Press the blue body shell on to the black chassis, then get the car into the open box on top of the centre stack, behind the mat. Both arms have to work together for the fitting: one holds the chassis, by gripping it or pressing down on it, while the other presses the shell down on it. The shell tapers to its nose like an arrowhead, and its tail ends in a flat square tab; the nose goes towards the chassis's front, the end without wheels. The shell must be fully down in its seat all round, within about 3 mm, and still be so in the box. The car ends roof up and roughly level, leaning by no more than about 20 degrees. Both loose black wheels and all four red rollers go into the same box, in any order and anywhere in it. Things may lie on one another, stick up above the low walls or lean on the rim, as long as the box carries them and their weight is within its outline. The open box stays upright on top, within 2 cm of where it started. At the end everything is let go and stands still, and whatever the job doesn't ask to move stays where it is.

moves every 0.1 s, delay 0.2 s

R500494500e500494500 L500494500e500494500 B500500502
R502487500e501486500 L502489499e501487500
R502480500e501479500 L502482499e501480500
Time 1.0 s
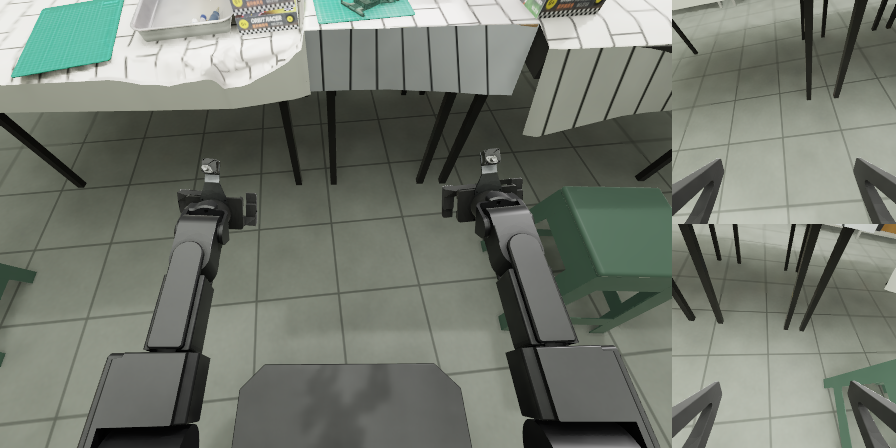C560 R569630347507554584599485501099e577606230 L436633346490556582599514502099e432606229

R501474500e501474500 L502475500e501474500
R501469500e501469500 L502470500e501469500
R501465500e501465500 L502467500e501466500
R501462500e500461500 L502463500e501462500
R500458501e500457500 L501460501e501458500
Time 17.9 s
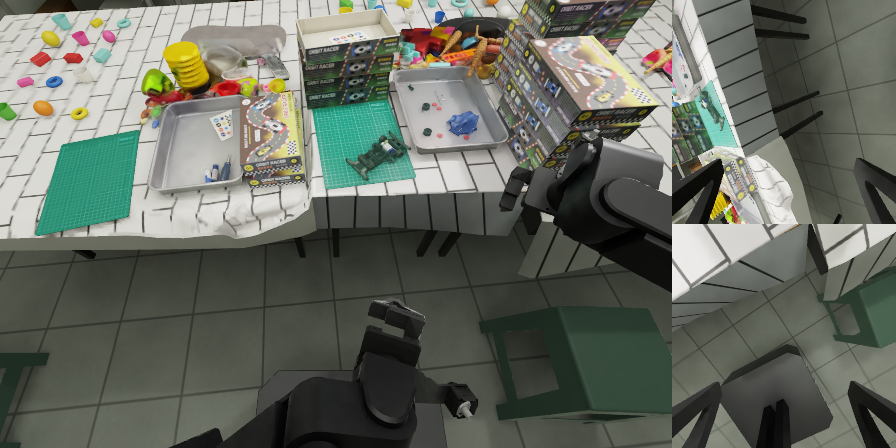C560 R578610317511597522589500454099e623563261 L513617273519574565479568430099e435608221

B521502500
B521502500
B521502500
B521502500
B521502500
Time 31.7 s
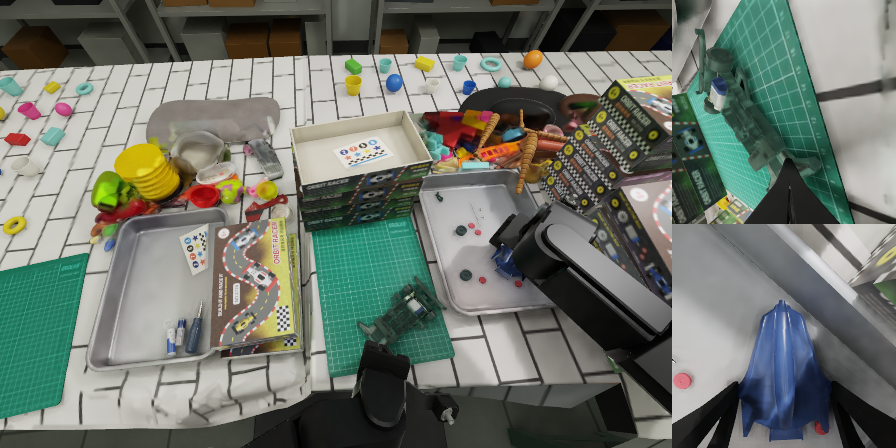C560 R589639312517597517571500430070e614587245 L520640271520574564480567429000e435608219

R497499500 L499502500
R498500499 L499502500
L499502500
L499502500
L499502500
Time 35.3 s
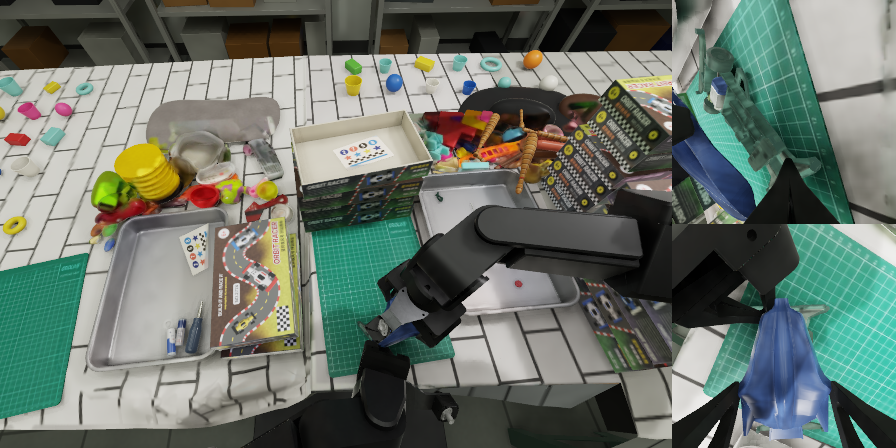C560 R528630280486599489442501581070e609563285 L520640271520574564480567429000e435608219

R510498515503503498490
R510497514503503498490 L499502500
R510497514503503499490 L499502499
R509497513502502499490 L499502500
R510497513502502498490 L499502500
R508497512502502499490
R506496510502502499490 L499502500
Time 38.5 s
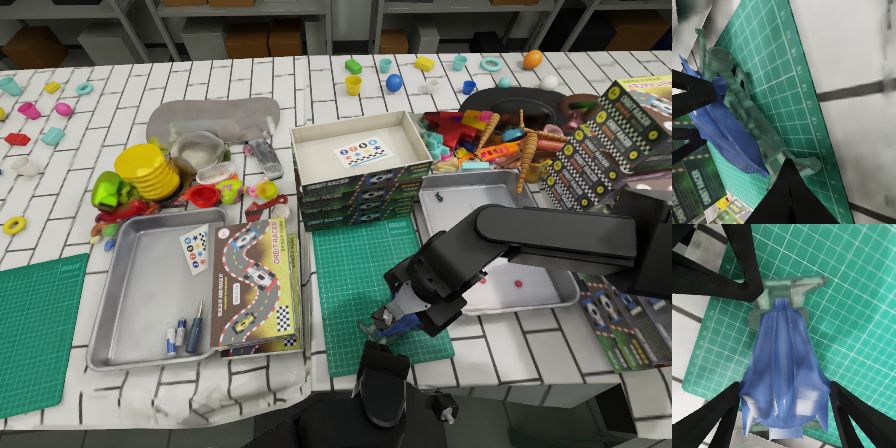C560 R531633285486599492444499583069e610563285 L520640271520574564480567429000e435608219

R502508498 L499502500
R502508498 L499502500
R502508498 L499502500
R502509498 L499502500
R502510498 L499502499
R502511498 L499502499
R503512499 L499502500
R503511500 L499502500
R502508499 L499502500
R503508499 L499502500
R502507499
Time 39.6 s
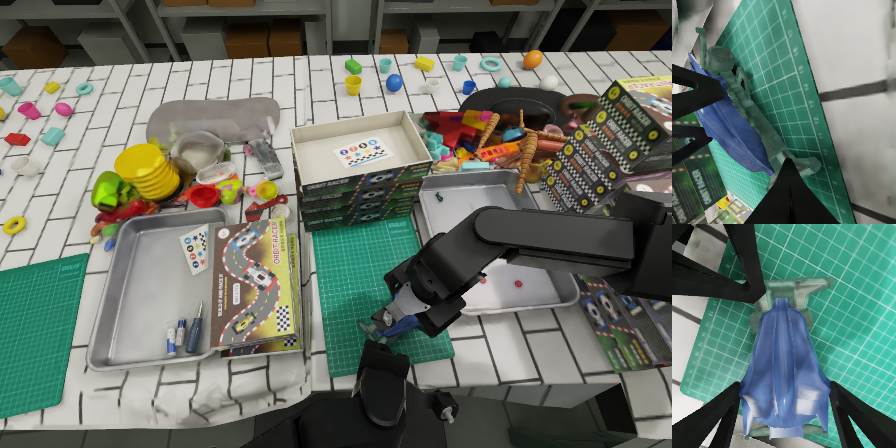C560 R531635285486599492444499583069e609563285 L520640271520574565480568429000e435608219

R501507498
R501505499
R502505499
R501505499
R501506499
R502507498
R502508499
R501509499
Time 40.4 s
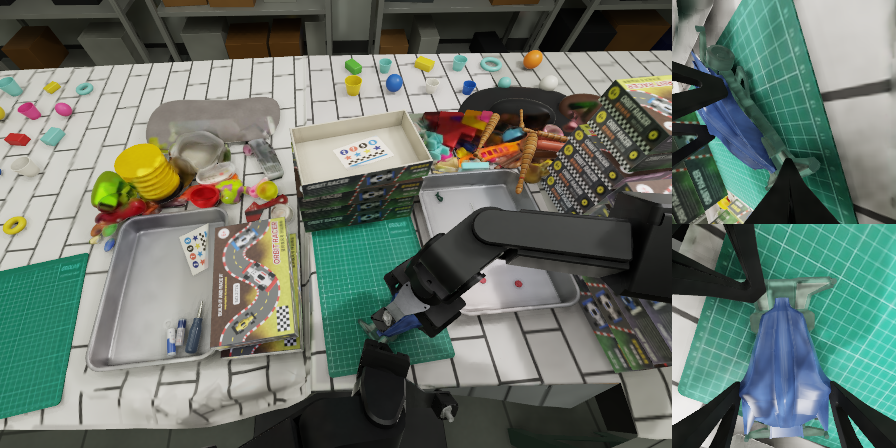C560 R531635285487599493444499583068e609563285 L520640271520574565480568429000e435608220

R501508499
R501507499
R501507499
R501507499
R501507499
R501507499
R501507499
R501507499
R502508498
R502509497
R502510496
R502510496
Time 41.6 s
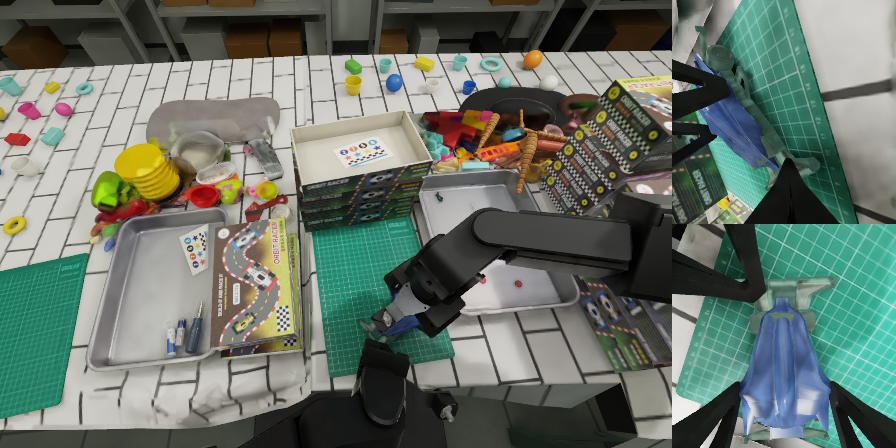C560 R531636285487599493444499583068e609564285 L520640271520574565480568429000e435608220

R502510496
R502510496
R502509496
R502509496
R502509496
R502509496
R502509496
R502509496
R501504498 L499498498
R500498499 L499495497
R501498500 L498489494
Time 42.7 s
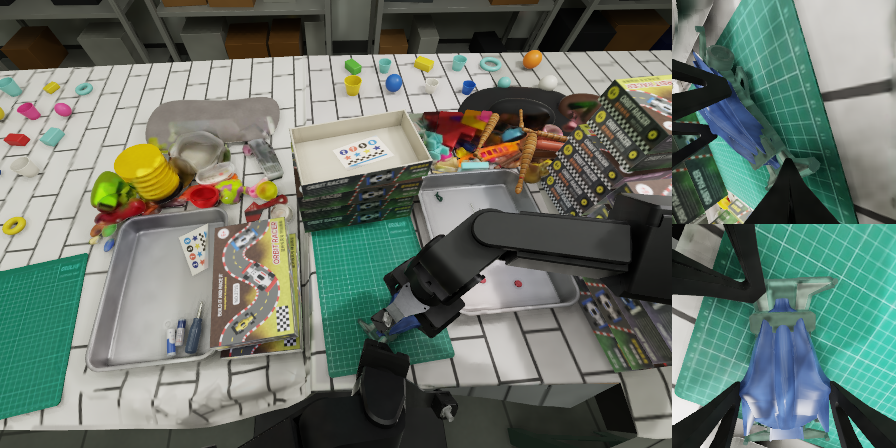C560 R531636285487599493444498583068e609564285 L519640271520574565480568429000e435608219

R499497499 L498484490
R497485501 L497475482
R495471503500500501490 L498467477500500496500
R489458517502501502490 L501460474501500495500
R485450524502503503490 L501458475501500495500
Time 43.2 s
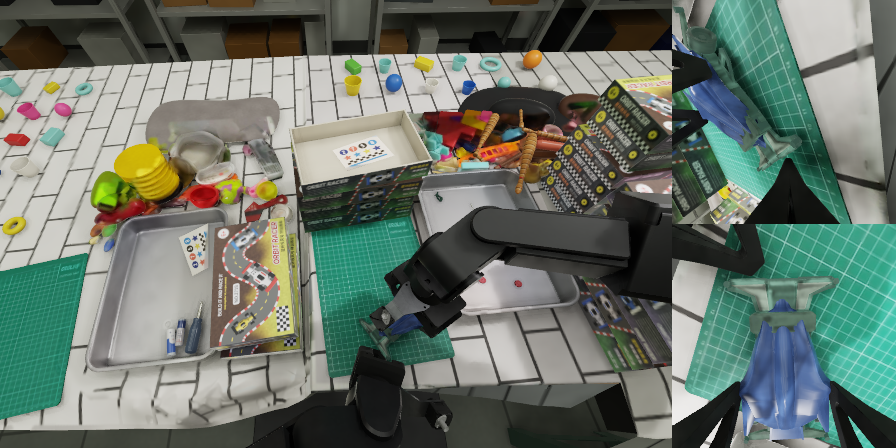C560 R531632286490599491447502585068e609561287 L515637266515575564476566429000e434607216

R482449533503504502490 L501463478501501495500
R479451533502503502490 L501467484501500494500
R476453533502503502490 L501477492501500495500
R478455536502505502490e483456528 L503484496501500496500e504499486
R481455537502505501490e483450526 L503488499501500497500e505499488
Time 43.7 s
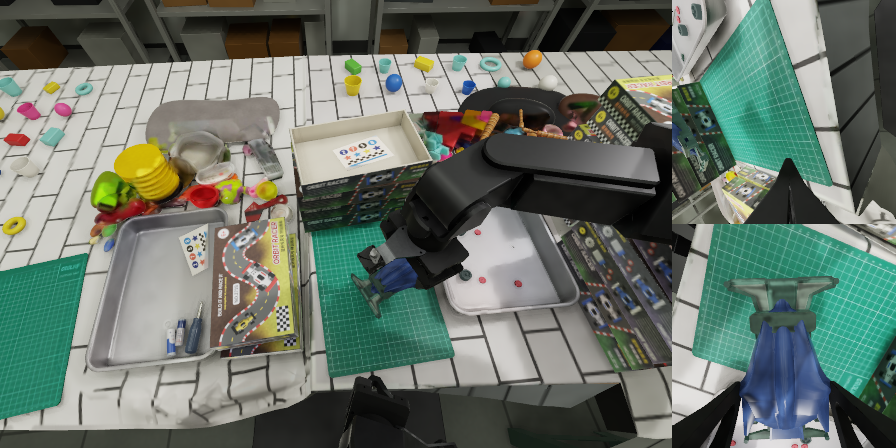C560 R525610299489599492455502589068e606548295 L514626257517575564477566428000e432606209

R485456537502504499490 L503489499500498496500
R481463536501505500490 L505487502501498495500
R479467539501506500490e475459518 L505487504501498495500
R476474547501507501490e468460519 L505490502500499497500
R478482554503507498490 L504494502
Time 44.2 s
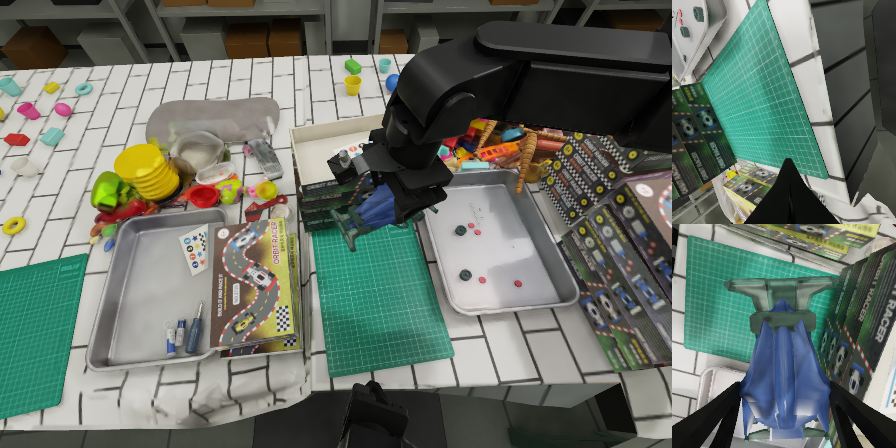C560 R517590317485599493466501594068e597530305 L513625256517575564477567429000e432605206

R477496553500508499490 L503496500
R476504550499508499490 Le502499492
R479508544499508500490e459493512 Le501499492
R482511537500506500490e463495509
R493508521501503498490 L501499502
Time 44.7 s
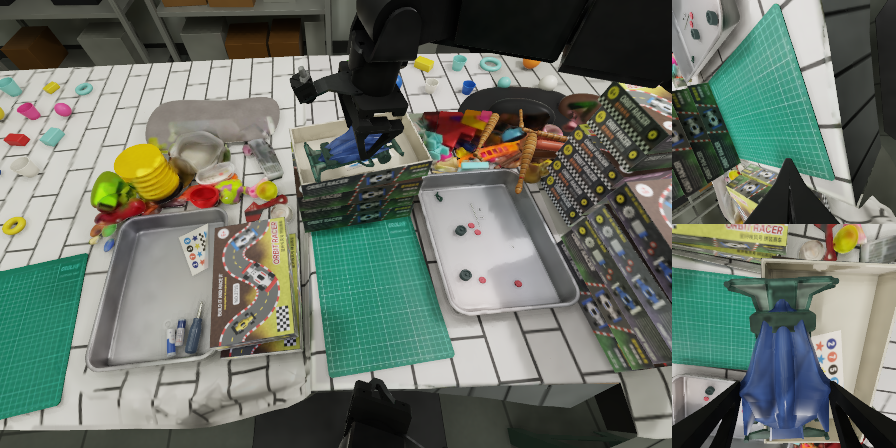C560 R506586342484599497477500597068e582521312 L514624256518575564479567429000e433606206

R497504508 L501499502
R498502498
R498502497
R498502497
R499502497
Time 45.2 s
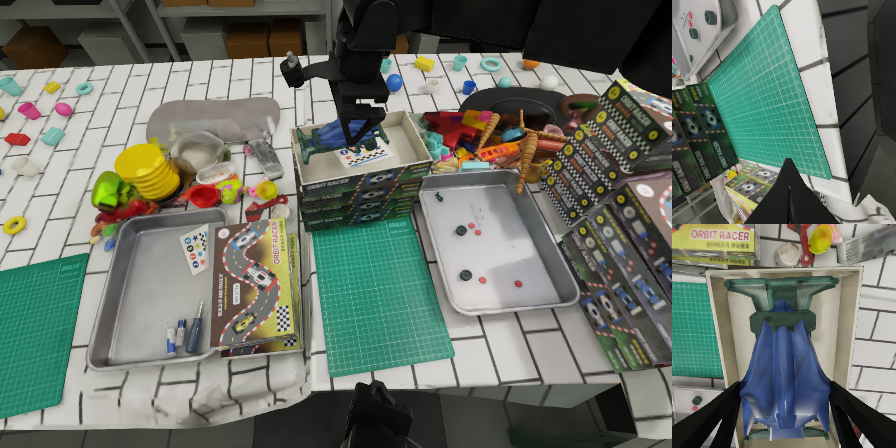C560 R504588347486599498481499598068e575520314 L514623256518575564479566428000e434605205

R499502498
R498501498
R498501498
R498500498
R498500499
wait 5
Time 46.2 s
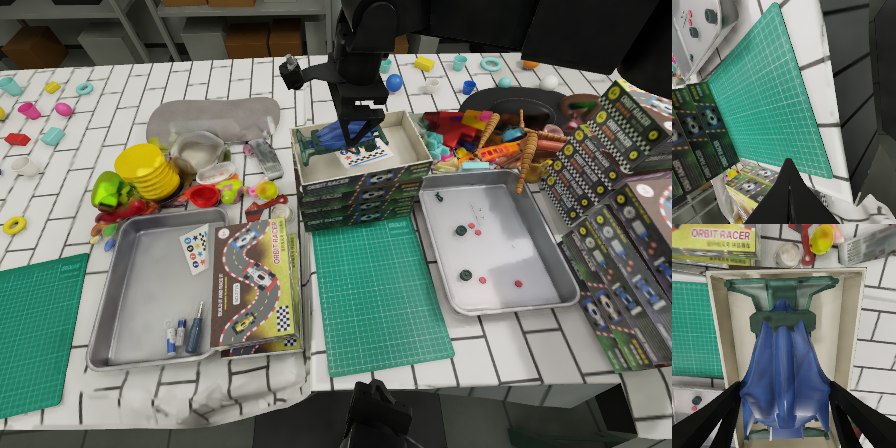C560 R504588347486599498480499598068e575521314 L514623256518575564479567429000e434605204

R502506501
R503512502
R504519504499502500490
R506527505498503500490
R505528503
R503524501
R501516500
